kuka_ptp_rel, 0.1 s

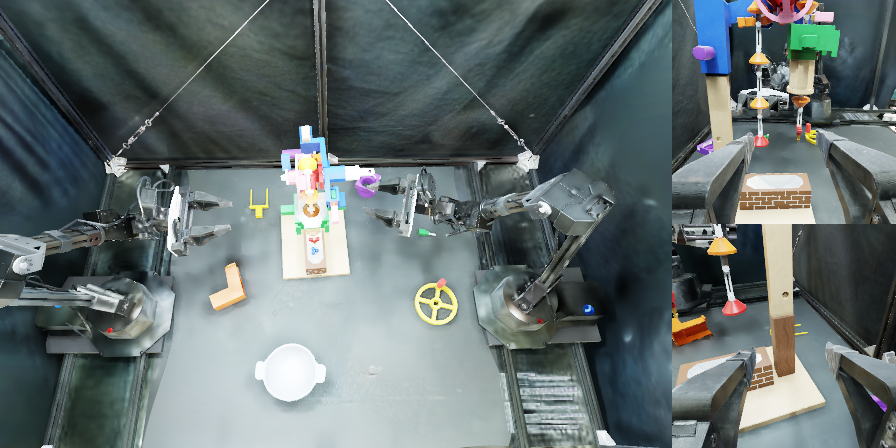R joints -53 11 55 -42 -71 17, 232 -110 157, 22 97 -1, 97 -22 -3, 53. L joints 71 -15 70 67 -87 -35, 148 205 243, 3 -98 19, -100 -2 5, 48. Camera -251 -6 1043, 43 -2 -90, -2 -100 2

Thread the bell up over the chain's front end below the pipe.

R: PTP_REL {A1 -1.58, A2 0.95, A3 0.05, A4 -0.19, A5 0.43, A6 -0.93}
R: GRIP(53.4)
L: GRIP(48.2)
